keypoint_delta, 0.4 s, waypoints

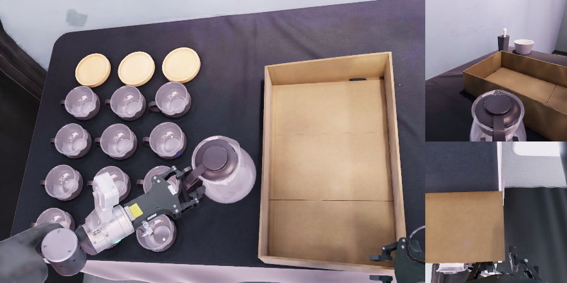R 83 792 77, -70 71 8, -12 0 -99, 24. L -239 776 242, 78 34 53, 57 0 -82, 41. Camera 875, -23 90 37, 97 25 0

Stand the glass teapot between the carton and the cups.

R501498500497500496499500504 L491497492501502496495502504
